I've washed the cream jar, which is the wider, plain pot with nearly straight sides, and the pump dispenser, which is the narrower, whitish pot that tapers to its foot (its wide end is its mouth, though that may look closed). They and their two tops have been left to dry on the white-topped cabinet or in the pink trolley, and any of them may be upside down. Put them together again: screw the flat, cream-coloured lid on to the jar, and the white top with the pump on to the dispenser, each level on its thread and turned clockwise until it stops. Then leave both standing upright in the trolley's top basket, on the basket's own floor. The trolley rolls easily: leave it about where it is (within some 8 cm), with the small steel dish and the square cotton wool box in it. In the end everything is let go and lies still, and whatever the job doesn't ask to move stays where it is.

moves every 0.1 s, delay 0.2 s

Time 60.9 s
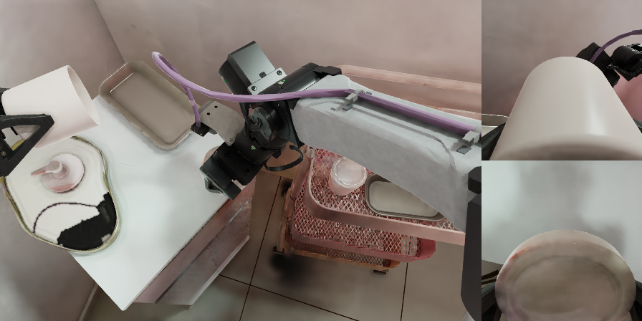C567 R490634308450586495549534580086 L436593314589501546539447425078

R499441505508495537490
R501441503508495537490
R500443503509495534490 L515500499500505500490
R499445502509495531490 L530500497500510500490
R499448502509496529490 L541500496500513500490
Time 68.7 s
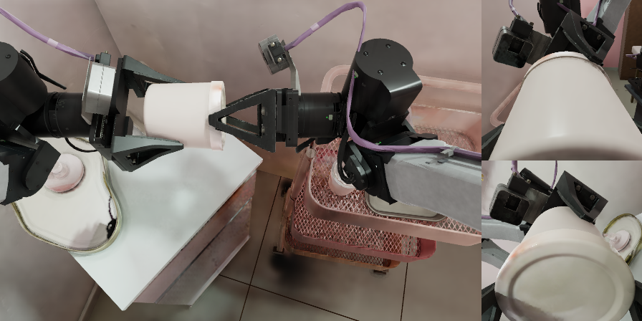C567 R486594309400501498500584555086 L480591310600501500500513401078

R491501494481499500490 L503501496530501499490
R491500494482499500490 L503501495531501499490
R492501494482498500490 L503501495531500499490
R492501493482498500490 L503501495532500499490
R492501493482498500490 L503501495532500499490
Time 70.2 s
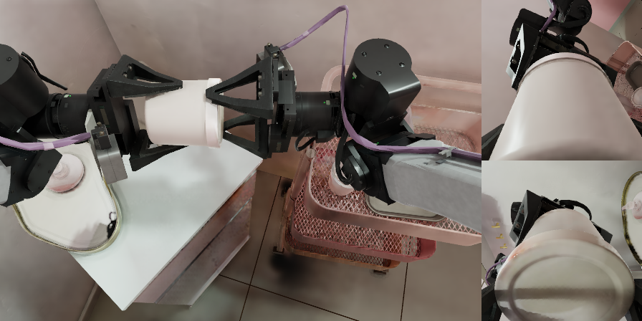C567 R486593309400500501500600501087 L480589310600500502501592460078

R492503490475497499490 L503504494535501500490
R492504490474497499490 L503504494536501500490
R500500500500500500490 L500500500500500500490
R500500500 L500500500500500500490
hold
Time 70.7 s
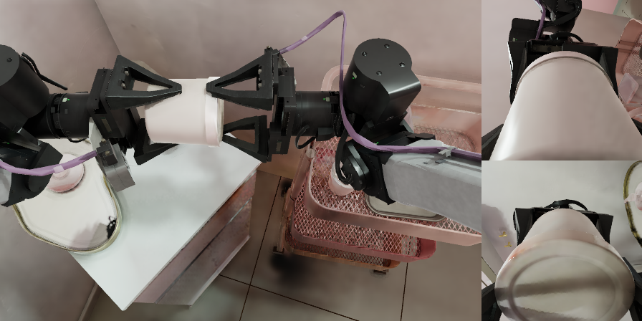C567 R486593309400499502499600491087 L480589310600500503501598480078

hold
R501500498 L497499499
R504499498 L495500499
R504500498 L495500499
R503500497 L496500498
R503500497 L497500498
R503500497 L497500497
R503500497 L497500497
R503500497 L497500498
R502500497 L497500498
R502500497 L497500498
R502500498 L497500498
R502500498 L497500498
R502500498 L497500499
R502500498 L497500499500500500514
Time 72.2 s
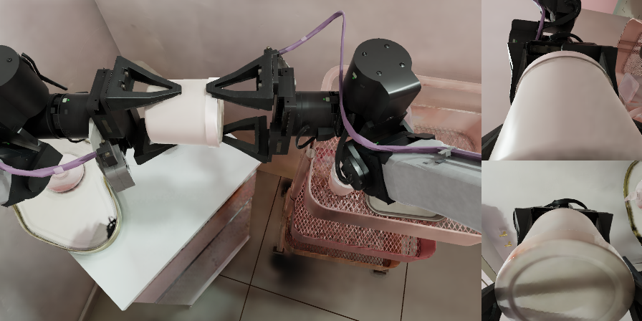C567 R486593309400499501499600491087 L480588309600499503501598480078

R502500498 L497501499500500500513
R505500499 L492501500499500500511
R504499499 L489503500
R513497498 L477503499
R523496498 L466502499
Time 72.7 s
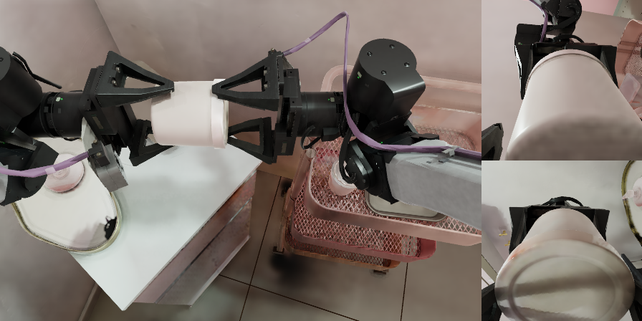C567 R488594309400500500500599489087 L477588309600499501501598481089

R532501501506504495490 L475500498478499500500
R535506503511506490490 L489498497457501500500
R525508501511505490490 L501498496456502500500
R525516501511505487490 L504499497448501500500
R528521503511504484490 L504499499442500500500
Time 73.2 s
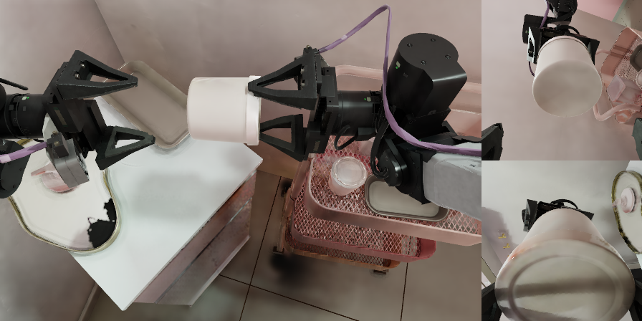C567 R501594311400505507505600496087 L467589310600499502502590456089

R525518504511503485490 L504499500447499500500
R530515506513503484490 L504499500444499500500
R531517503513501482490 L504499500441499500500
R528517502512500483490 L504500500445499500500
R531519502512498482490 L504500500443499500500
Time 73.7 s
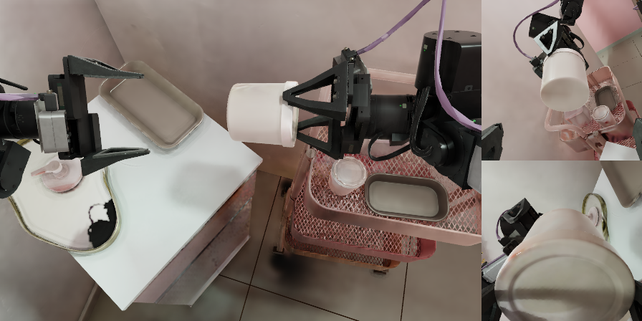C567 R514601313403520514521598506087 L467590311600500502502545411089

R532523500510495481490 L504500501440499500500
R529524500508494482490 L504499501445499500500
R532526498507492481490 L498497502459493503500
R532527495507490480490 L492494502472488507500
R528523495506490483490 L490493503483486508500
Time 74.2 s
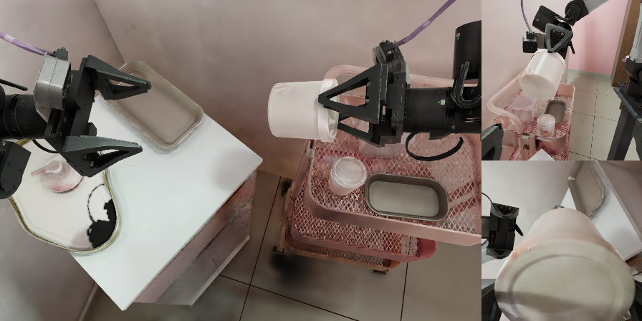C567 R529606317409536519540589521087 L467592310600500501501482402089

R530523495505488482490 L486497507486484511500
R532523495505487482490 L485504510485482513500
R528520496504488484490 L486507509486484512500
R530521495504487484490 L484506506486485514500
R531522493503486483490 L481505506486485515500
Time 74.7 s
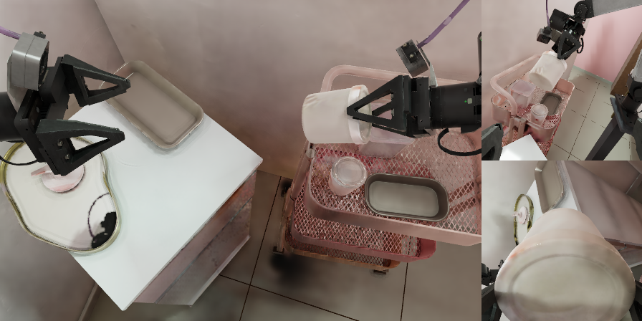C567 R544612321417553518556575536086 L461587310598510516519466408089

R527519494502487485490 L483504505488486514500
R530521494502486484490 L481506501487488515500
R532522494501485484490 L479509499485489516500
R527519495500486486490 L480509500486491515500
R530521495500486485490 L478516498485493516500
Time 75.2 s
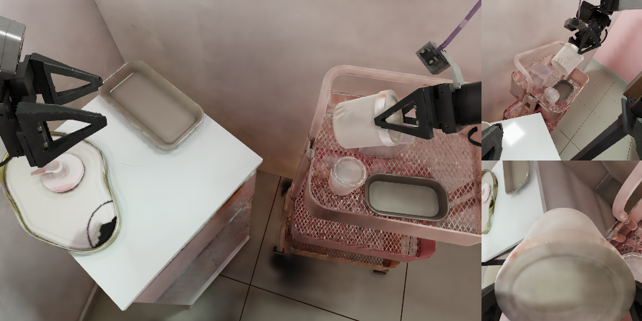C567 R557618323427567515564558551086 L453586312592526529538456418089

R531521493499484485490 L477524496482495518500
R526518493498486487490 L480525496484496516500
R529520494498485486490 L478528494483497517500
R531521492498483485490 L477531492482498519500
R525518493497485488490 L479526494484499517500
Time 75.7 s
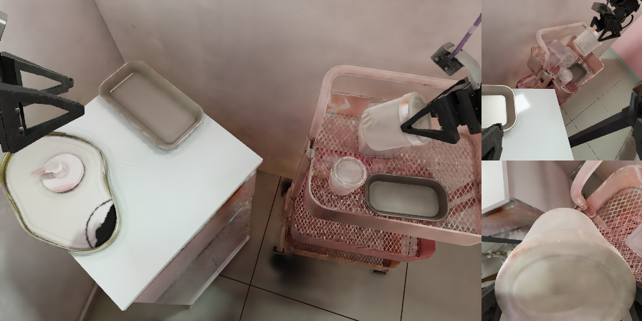C567 R571624326439579512566541563086 L444590313584544531551450430089

R529520493497484487490 L478527492484499518500
R531521492496483486490 L476529490483498519500
R525518492496485488490 L479524491485499517500
R528520492496484487490 L477527492485499518500
R530521492496482486490 L476529491484499520500
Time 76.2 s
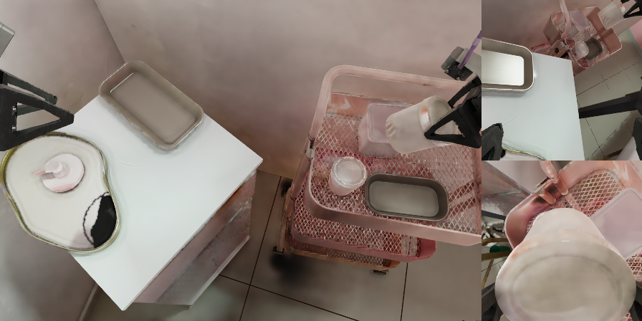C567 R584629329453588509561525575086 L435598314574562526564448443089

R525518494495484488490 L480525491486500518500
R529520494495483487490 L480529491485499519500
R532522495495482486490 L479532491485499521500
R527519494495484488490 L482528491486499518500
R530521495495483487490 L481530492486498520500
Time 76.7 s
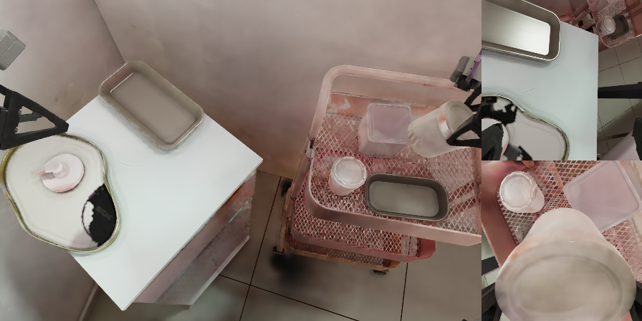C567 R595634330467594505550513585086 L427607313560578519575453453089

R533521495495481486490 L480532492486498522500
R527518497495484488490 L484527493488499519500
R531520497495483487490 L484531493488498521500
R534522497494482486490 L481534494488498523500
R528519497494484488490 L484530493490499521500
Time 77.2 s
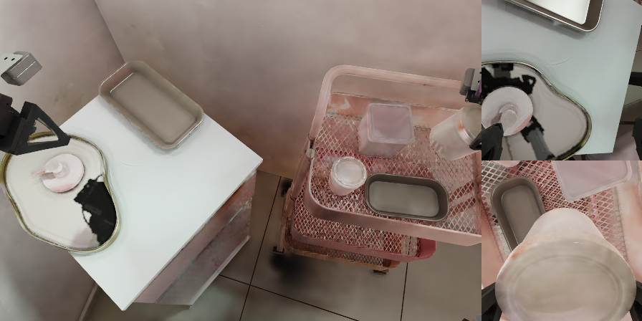C567 R607639332481598502537505593086 L420617313543589511585463463089

R530524497494484486490 L482534492489498522500
R531527496493483484490 L480537490489497524500
R525525496493485486490 L482532491490498521500
R519535495493489491490 L481534491491498523500
R513544494493493495490 L478534492493497525500
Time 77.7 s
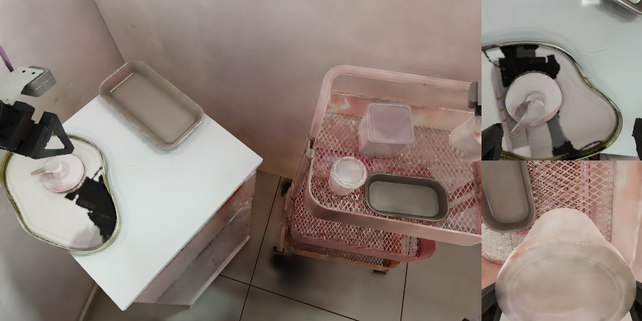C567 R619645334498600502520499598086 L414627313523597505593480470089

R507544492492496497490 L481531491494498523500
R502549489492497499490 L485522492494499517500
R498545489492498499490 L489512493495501512500
R497542490493498499490 L492506493496502508500
R497537491493499499490 L495505491495503507500
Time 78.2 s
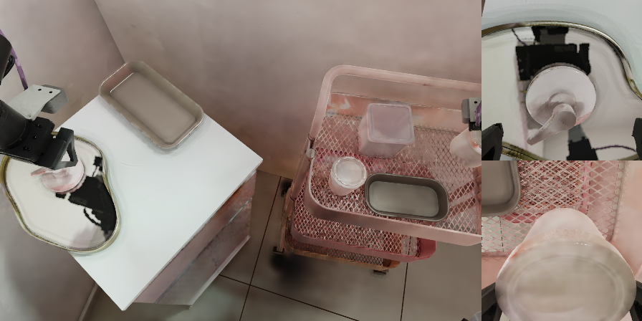C567 R623658335501600502515498599086 L409635313505600504597496476089

R496530491493499499490 L496505490494503506500
R496527490493499499490 L497505489494503505500
R495525488493499500490 L498505489494503504500
R494525487492499500490 L499503491495502503500
R494525486491499500490 L499501493497502502500
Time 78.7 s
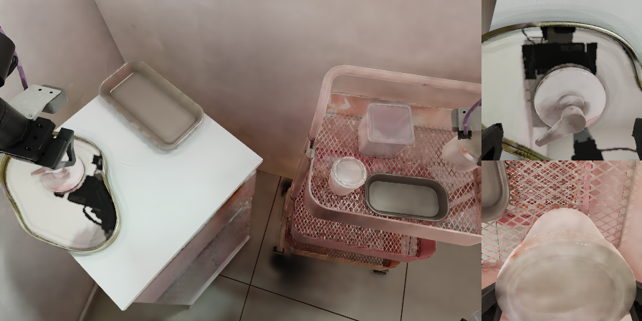C567 R624665336502600503515496599086 L408636312501600502597500475089

R494525486491499500490 L499500496
R494524486491499500490
R493524486491499500490
R493522486491499501490
R492519485491499501490
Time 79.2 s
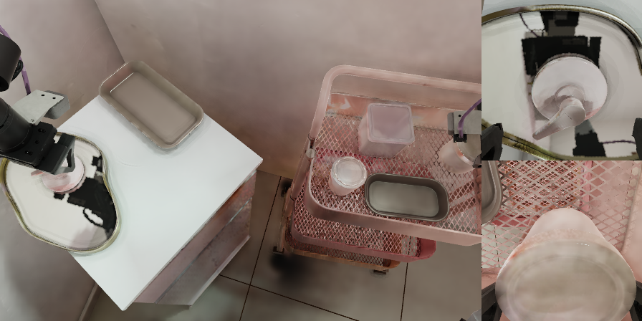C567 R624669336503600503515496599086 L408636310499600499597500474089

R492517485491499501490
R493514486492499500490
R493514486492499500490
R493514485492499501490
R493512487492499501490
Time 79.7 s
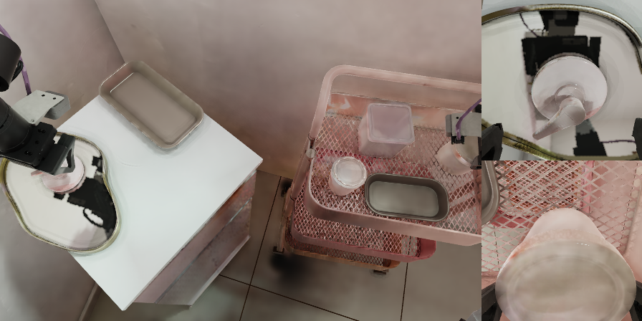C567 R624671336503600502515498599086 L408637310499600499596500473089

R494509489494499501490
R495505491495499501490
R495505491495499501490
R495505492496500501490
R496504494497500501490
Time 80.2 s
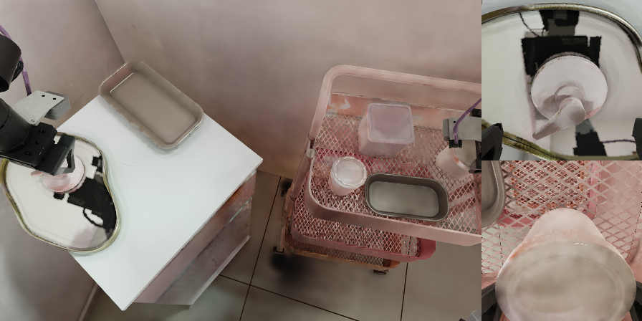C567 R624672334503600499515501599086 L408637310499600499596500473089

R497504495
R497504496
R497504496
R497502496499500502514 L502503500
R497501496 L503506500
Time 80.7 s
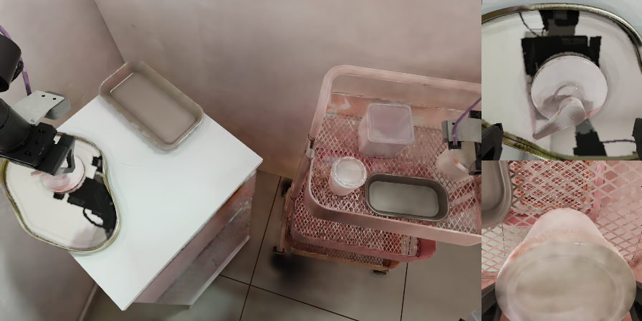C567 R624673333504600498515502599086 L408637310499600499596500473089

R499498498 L503512500
R502492504502500499500 L503516501
R505475510504500498500 L503520502
R507460513506500497500 L502522503
R504446513506500497500 L502524504
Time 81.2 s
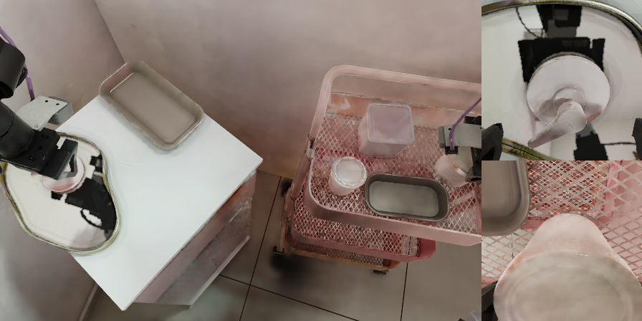C567 R622675330501600492514507599089 L408640309499600499596500473089

R502433516508500496500 L502524504
R504435520510500495500 L502518504
R493439520510502494500 L502511504
R482446517509505495500 L502506504
R477454514508506496500 L502504502
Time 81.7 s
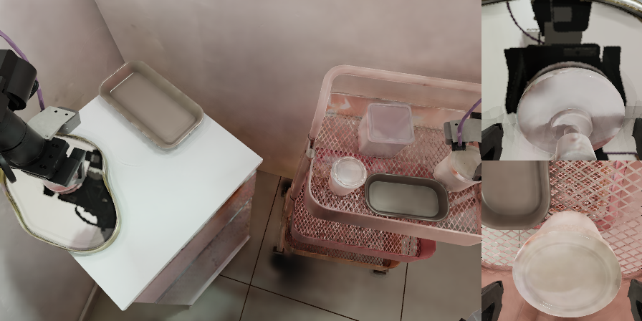C567 R619664329500600490514510599089 L408647310499600499596501473089

R471459511508507496500 L502504500
R469462511509508496500 L502504500
R469463510509509496500 L501503500
R467466514510509495500
R466470515511510495500
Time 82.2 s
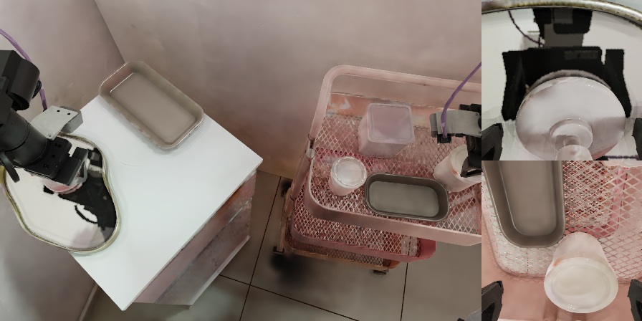C567 R605657326499599487518513597089 L409648310499600499596500473089

R466474514511510496500
R466478516512510496500
R466481518513510496500
R466482519514510496500
R464484520514510496500
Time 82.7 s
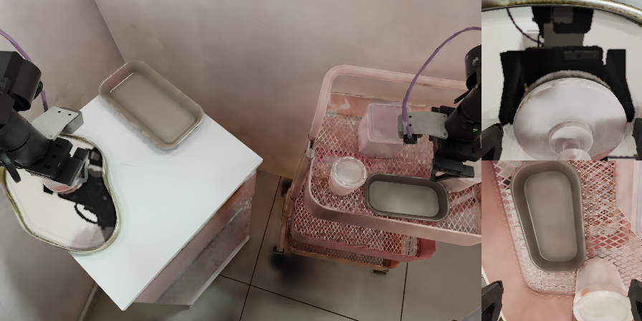C567 R588655322501599484525515596089 L409648310499600499596500473089

R464486521514511497500
R465488522514511497500
R465492521514511498500
R465496521514511498500
R467496522515510499500
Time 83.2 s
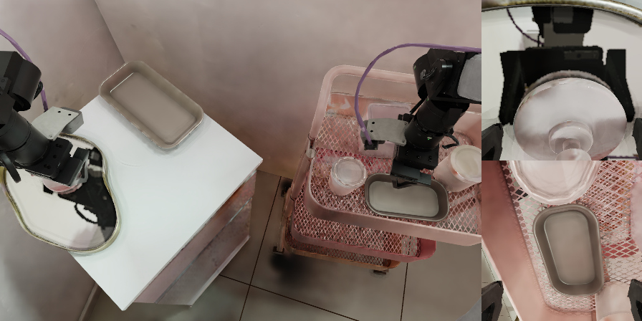C567 R572658319503599483533515593089 L409648310499600499596500473089

R477492525515509500500
R481492526515508500500
R482492527514507501500
R482494524513507501500
R481494523512505501500
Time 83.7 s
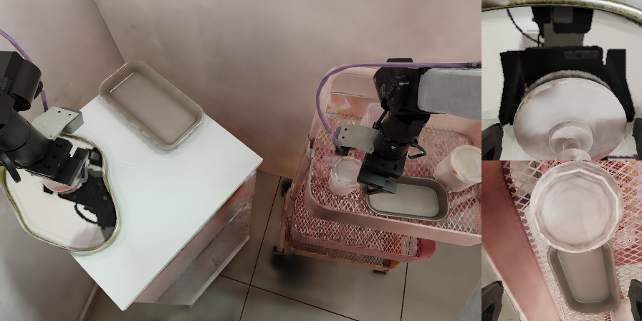C567 R563662318504599485540512591089 L409648310499600499596500473089

R484495521511505501500
R486496521511504501500
R488497520510504502500
R489497519510504502500
R488497519509503502500
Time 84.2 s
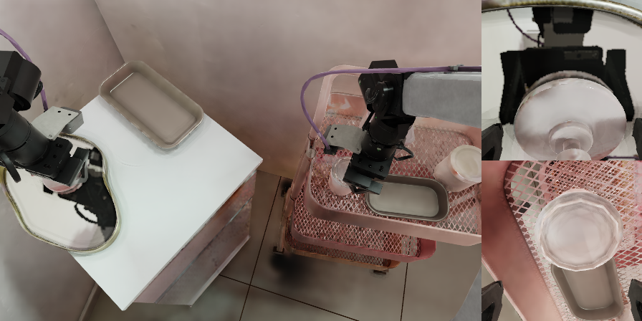C567 R558663318505599488543509590089 L409648310499600499596500473089

R488497519509503502500
R490496520509502502500
R492495520510502502500
R494493521510502502500
R495493520509502502500
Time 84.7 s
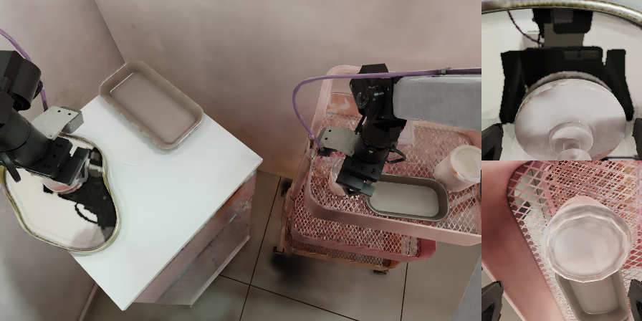C567 R556665318505599488544509589089 L409648310499600499596501473089

R495492521509501502500
R495492521509501502500
R495492519509501502500
R495492517507501502500
R496492513506500502500
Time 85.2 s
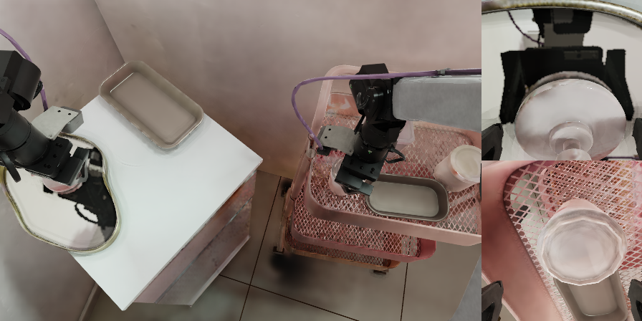C567 R556665320504599491545506589089 L409648310499600499596501473089

R497492509504500502500
R498493506503500501500
R498493504
R499495503
R499497501
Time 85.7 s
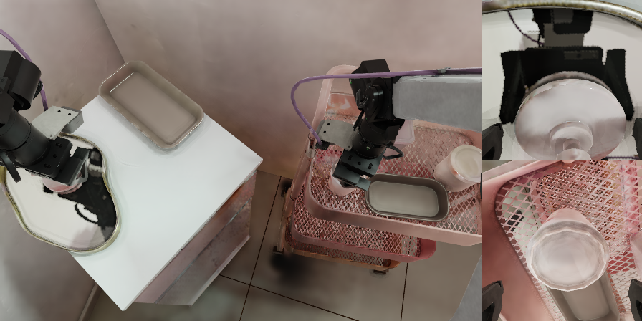C567 R555664323503600495546503589089 L409648310499600499596501473089

hold
hold
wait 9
R500504498 L500500500500500500469
R499507497 L500500500500500500469
R500515497 L501500500500500500484
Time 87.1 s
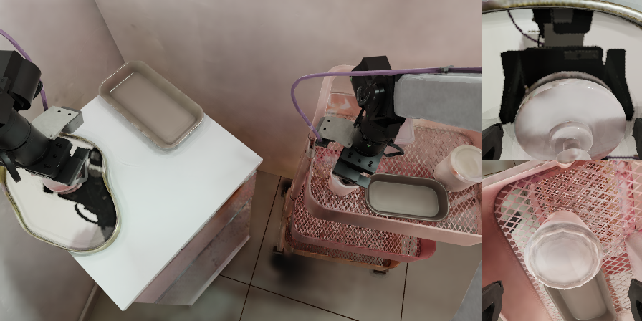C567 R554663323503600496545502589089 L409648310499600499596500473075

R500523497 L501500500500500500486
R501530497 L504485500500500500486
R502536496 L507471500500500500486
R502533494 L507471500
R502532493 L516468499501492500490
